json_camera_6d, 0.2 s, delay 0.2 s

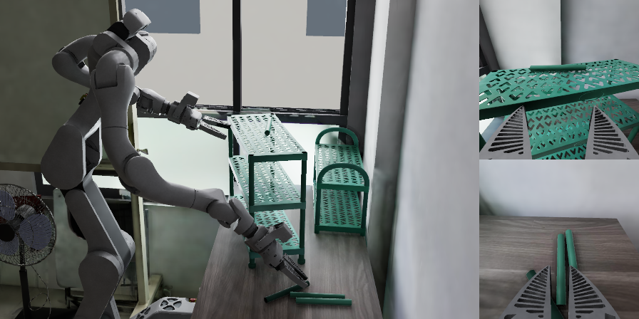R 209 399 1777, 70 69 18, -9 33 -94, 32. L -54 -111 2139, 93 37 4, -11 36 -93, 118. Camera 1049, 0 -94 -34
{"right": {"position": [0.209, 0.399, 1.777], "rotation": [0.709, -0.640, -0.296, -0.089, 0.335, -0.938], "gripper": 0.032}, "left": {"position": [-0.054, -0.111, 2.139], "rotation": [0.355, -0.855, -0.377, -0.105, 0.364, -0.925], "gripper": 0.118}}

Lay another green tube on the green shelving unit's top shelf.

{"right": {"position": [0.228, 0.423, 1.784], "rotation": [0.708, -0.641, -0.296, -0.088, 0.336, -0.938], "gripper": 0.031}, "left": {"position": [-0.054, -0.111, 2.139], "rotation": [0.355, -0.855, -0.377, -0.105, 0.364, -0.925], "gripper": 0.118}}
